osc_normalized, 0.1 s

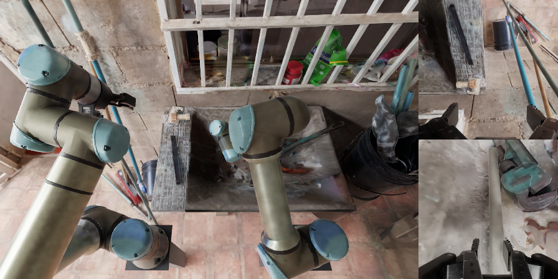R 559 -160 -77, 30 -62 -72, -93 -1 -37, 34. L 367 352 414, 45 -2 -89, 3 100 0, 88. Camera -99 43 947, 53 2 -85, 0 -100 -2

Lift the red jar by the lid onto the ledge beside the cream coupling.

[-0.062, 0.032, 0.117, -0.040, 0.032, 0.099, 0.23, 0.000, 0.000, 0.000, 0.000, 0.000, 0.000, -1.00]
